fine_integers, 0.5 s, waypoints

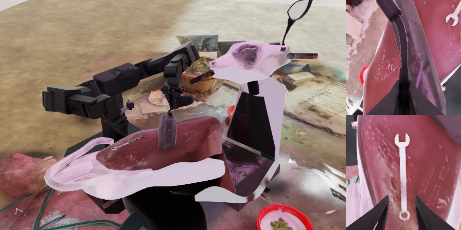R 592 -322 925, 20 25 -95, 98 -4 19, 40. L 629 -48 953, 39 -35 -85, -86 -48 -19, 14. Base. Camera 1513 -922 1757, -59 58 -56, 70 71 0
59249,-32156,92494,-21807,-21453,-5017,3953,62879,-4757,95316,24917,-15451,8169,1364,0,0,0

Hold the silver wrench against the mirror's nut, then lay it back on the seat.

59248,-32171,92483,-21807,-21453,-5016,3972,62907,-4750,95728,24909,-15410,8262,0,-9,4,4
